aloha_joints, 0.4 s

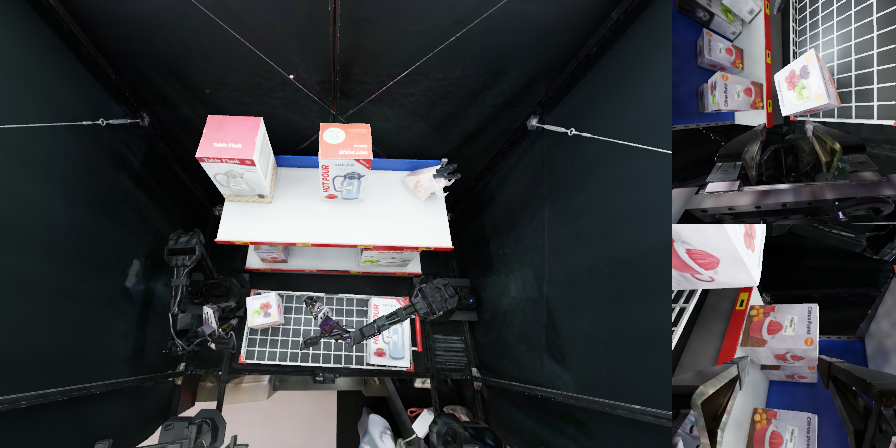R joints 25 21 2 -90 61 26, -55 94 253, 60 77 -19, 17 11 98, 55. L joints -85 -24 32 38 114 -67, -111 342 269, 56 -51 -65, -77 -2 -64, 55. Camera -216 -6 1286, 41 -1 -91, 2 -100 2
[-1.478, -0.417, 0.560, 0.658, 1.987, -1.173, 1.00, 0.436, 0.361, 0.037, -1.579, 1.066, 0.462, 0.99]

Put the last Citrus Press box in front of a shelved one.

[-1.537, -0.344, 0.656, 0.567, 1.894, -1.383, 1.00, 0.458, 0.500, 0.010, -1.704, 1.105, 0.597, 1.00]
